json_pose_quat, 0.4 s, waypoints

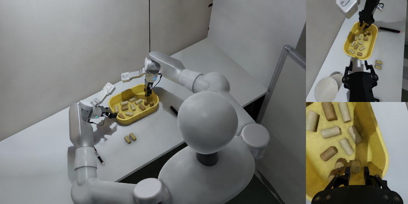R 632 -110 68, 18 9 -98, 91 -40 13, 26. L 577 122 125, 28 -58 -76, -90 -43 0, 48. Camera -460 494 1695, 51 -30 -81, -51 -86 0
{"right": {"position": [0.632, -0.110, 0.068], "rotation": [0.014, 0.830, 0.548, 0.100], "gripper": 0.026}, "left": {"position": [0.577, 0.122, 0.125], "rotation": [0.183, 0.794, -0.503, 0.290], "gripper": 0.048}}

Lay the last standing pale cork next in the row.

{"right": {"position": [0.633, -0.111, 0.045], "rotation": [0.014, 0.832, 0.546, 0.098], "gripper": 0.024}, "left": {"position": [0.578, 0.122, 0.125], "rotation": [0.183, 0.794, -0.502, 0.290]}}
